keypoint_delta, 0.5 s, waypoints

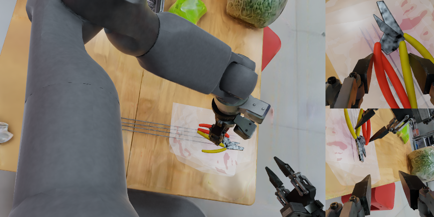R 486 734 66, -34 47 81, 10 -84 53, 42. L 377 810 150, 33 91 -24, -58 -1 -82, 47. Camera 848, 24 94 26, 97 -25 0

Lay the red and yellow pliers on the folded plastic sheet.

R499500499500495504500502499 L499516500526501538474500464
